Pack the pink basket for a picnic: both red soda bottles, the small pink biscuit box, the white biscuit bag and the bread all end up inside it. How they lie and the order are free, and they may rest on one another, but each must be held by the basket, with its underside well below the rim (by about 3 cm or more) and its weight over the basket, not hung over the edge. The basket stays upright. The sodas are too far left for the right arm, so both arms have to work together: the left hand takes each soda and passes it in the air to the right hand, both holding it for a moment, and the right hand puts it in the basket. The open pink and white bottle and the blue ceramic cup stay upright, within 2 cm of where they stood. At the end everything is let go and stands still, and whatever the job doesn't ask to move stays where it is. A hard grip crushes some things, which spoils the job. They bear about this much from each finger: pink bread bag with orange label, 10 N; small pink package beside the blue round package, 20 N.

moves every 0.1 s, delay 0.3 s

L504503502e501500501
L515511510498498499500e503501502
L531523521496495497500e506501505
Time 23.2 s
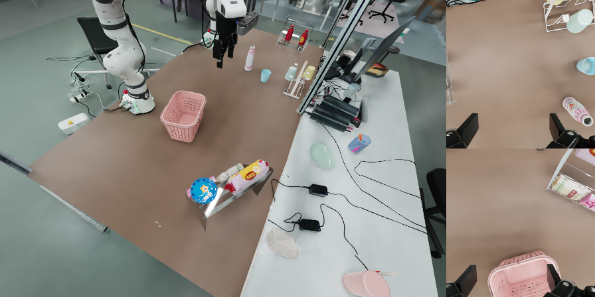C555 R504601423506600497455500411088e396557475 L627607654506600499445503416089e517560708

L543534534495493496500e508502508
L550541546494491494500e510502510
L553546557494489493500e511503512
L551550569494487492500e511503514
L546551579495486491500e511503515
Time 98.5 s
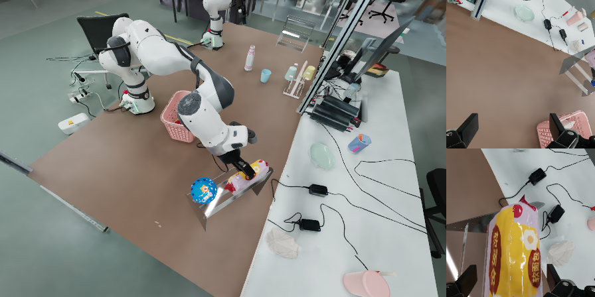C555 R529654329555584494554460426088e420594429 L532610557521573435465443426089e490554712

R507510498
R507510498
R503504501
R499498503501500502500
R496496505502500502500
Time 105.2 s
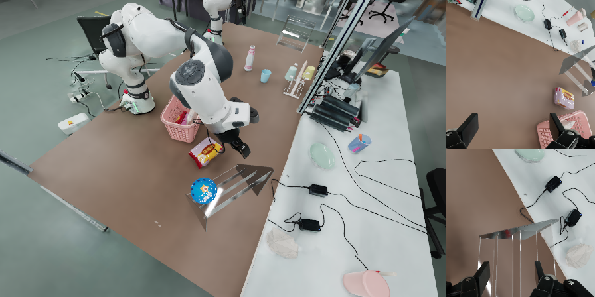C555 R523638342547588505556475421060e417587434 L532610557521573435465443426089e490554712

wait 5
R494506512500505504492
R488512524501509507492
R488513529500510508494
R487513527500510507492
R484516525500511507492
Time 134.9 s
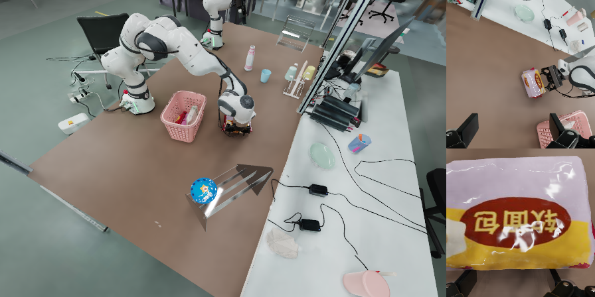C555 R533722434501596527600500497088e437592451 L532610557521573435465443426089e490554712

R502500534
R501500534
R501499532
R501500531
R501500529
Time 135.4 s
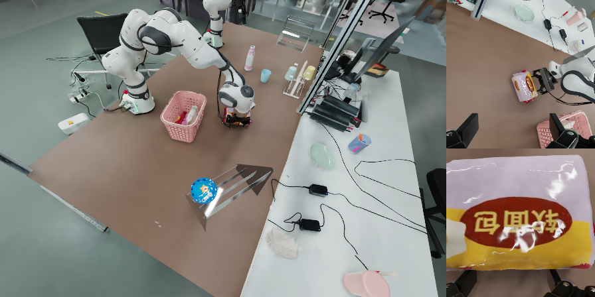C555 R533722452500597526600500498088e437589458 L532610557521573435465443426089e490554712

R501500526
R501500515
R501500512
R501500512
R501500515
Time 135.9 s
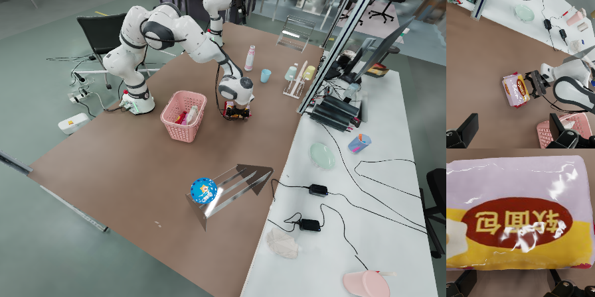C555 R533722467500597526600500498088e437587463 L532610557521573435465443426089e490554712

R501500510
R501500505
R501500505
R501500508
R501500509
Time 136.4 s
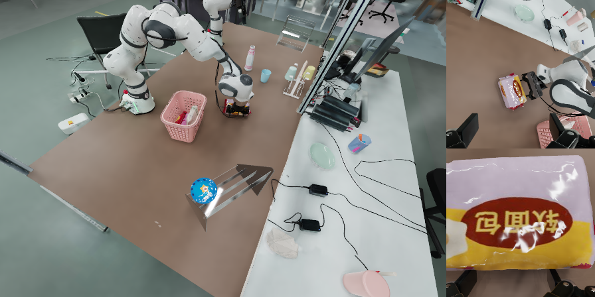C555 R533722473500597526600500498088e438586465 L532610557521573435465443426089e490554712

R501500508
R501500506
R500500503
hold
hold
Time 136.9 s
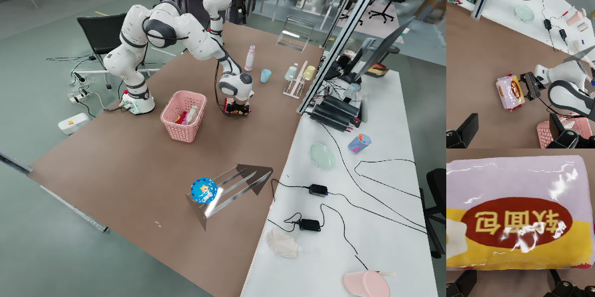C555 R534722476500597526600500498088e438586466 L532610557521573435465443426089e490554712

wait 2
L500503497500502499500e502500497
L503513488502505496500e507502487
L506528476504510492500e514505472
L510542465505515489500e522509458
L511554459506519487500e527515450
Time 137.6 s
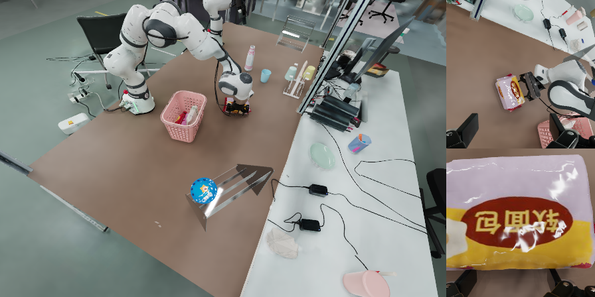C555 R534722477500597526600500498088e438586466 L532611556521573435462444426089e491555710

L512564457507522485500e531522445
L510572456506524485500e535530443
L507581457506526486500e536538443
L504587462505526486500e535545446
L503588468504526487500e534550452
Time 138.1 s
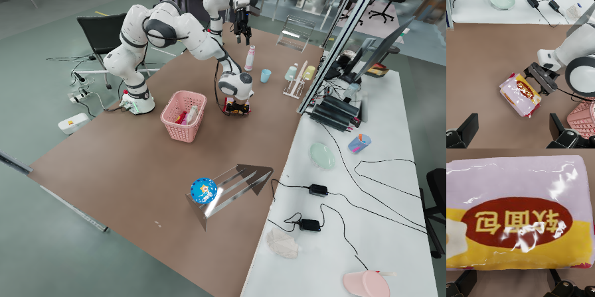C555 R534722477500597526600500498088e438586466 L537639538517576437428466439089e503563689

L499586475502525488500e531553459
L497580482501523490500e528553467
L496571488500520492500e523549475
L495558493500516494500e518542482
L495542496500512495500e512532488
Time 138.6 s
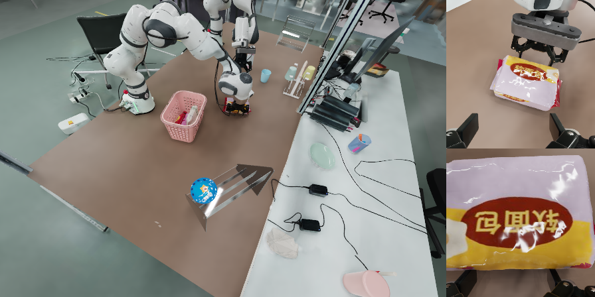C555 R534722477501597526600500498088e438586466 L538686523506579439403491479089e520586664

L496522497500507497500e506518494
L499505498e502506498
hold
hold
hold
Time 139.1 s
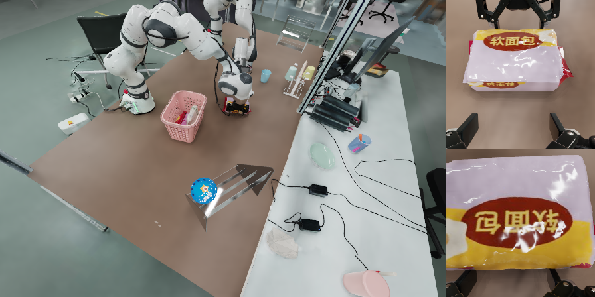C555 R534722477501597526600500498088e438586466 L536710520499579439400500501089e528604656

hold
R502495492503505503500
R503490484505509507500
R503487483506512510500
R503489490506514511500
R502491498507514511500
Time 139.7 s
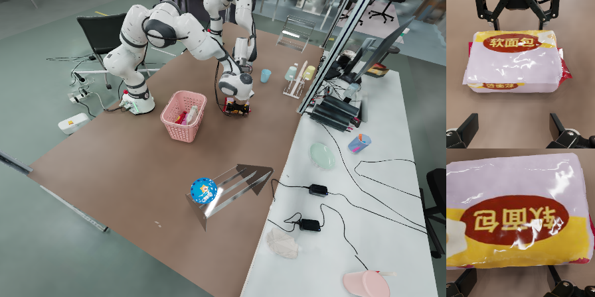C555 R534720475499596528600503493088e438586466 L536710520499579439400500501089e528604656

R501490497507514511500
R500489495507515511500
R500489496506515511500
R501490497507514511500
R501491497507514511500
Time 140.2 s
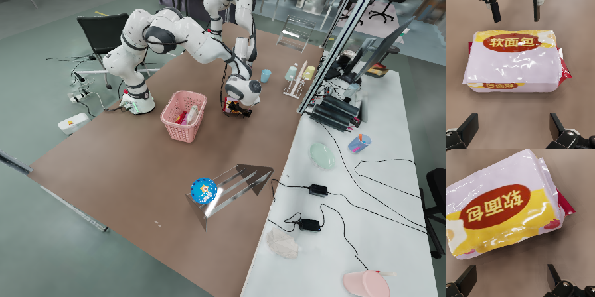C555 R534714471490591541592524469088e440591461 L536710520499579439400500501089e528604656

R501493498507515511500
R501494501506515511500
R501496504507514511500
R501497504507514511500
R501498503507515511500 L501507495
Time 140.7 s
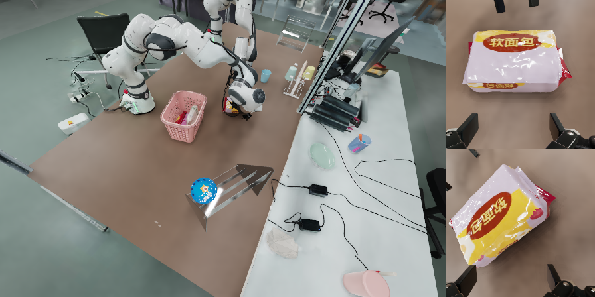C555 R534709470487582555573546450088e441595457 L536710520499579439400500501089e528604656

R501497504506514510500 L501514491
R501498506506514510500 L501519486
R501499507507515511500 L500519485
R500500507507515511500 L502516486
R500500507507514511500 L502515487
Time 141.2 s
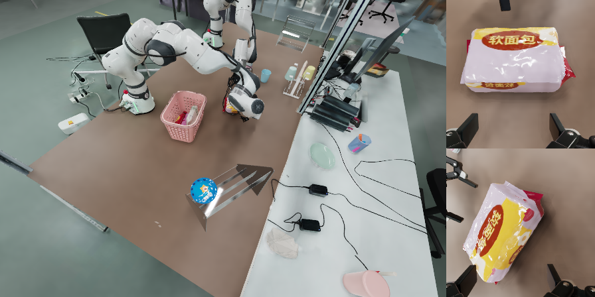C555 R534707472489572569547565440088e442599453 L536713519499579439400500502089e528607655

R500502512506514511500 L501512488
R501505516506514510500 L501509488
R500508517505512508500 L501505489
R500507515504509507500 L501503491
R501505512503507506500 L499503493
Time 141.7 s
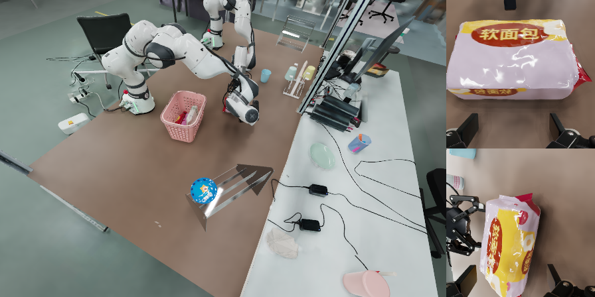C555 R535708477496561579515579440088e442601451 L536721513499579439400500502089e527617651

R501505508502504503500 L500502494
R500507506 L500501495
R500507505500501501500 L500501495
R501505503 L500501496
R501505503 L499501495
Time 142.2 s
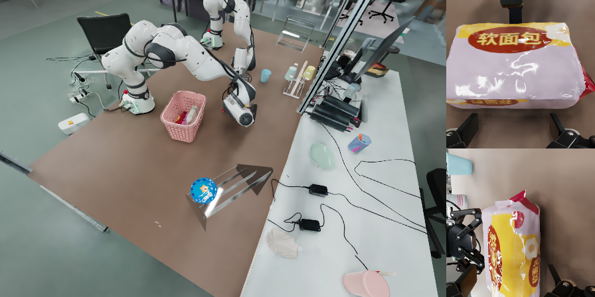C555 R535711483501556583500583444088e442601451 L537722510499579439400500501089e526620650

R501505502 L500501494
R501506502 L500501495
R501505501 L500502496
R501503500 L499502498
L499501498
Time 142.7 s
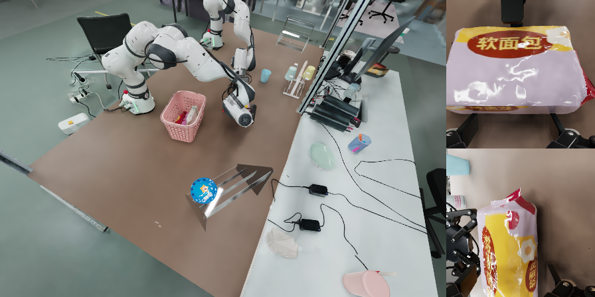C555 R535713485501556583499583444088e443602452 L537722508499579439400500501089e526622649

hold
hold
hold
hold
hold
hold
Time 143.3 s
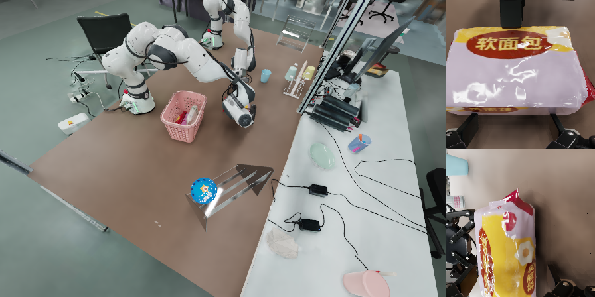C555 R535714485501556583499583444088e443603452 L537722508499579439400500501089e526622649

hold
R501500503
R502500506500499500500
R502500508
R501500507
R500500506
R500499507
